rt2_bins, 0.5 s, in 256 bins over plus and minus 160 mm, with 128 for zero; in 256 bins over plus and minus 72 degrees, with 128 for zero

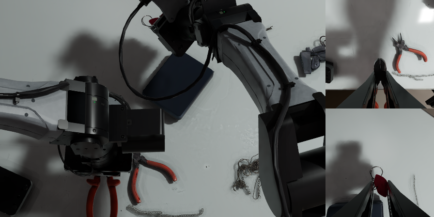R 385 106 85, 18 65 -74, 97 -23 4, 27. L 104 86 74, -1 1 -100, 38 -92 -1, 19. Camera -40 -82 882, 32 14 -94, 40 -92 0

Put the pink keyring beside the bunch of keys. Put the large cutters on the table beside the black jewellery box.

0 170 40 121 126 130 36 228 191 151 127 128 128 119 255
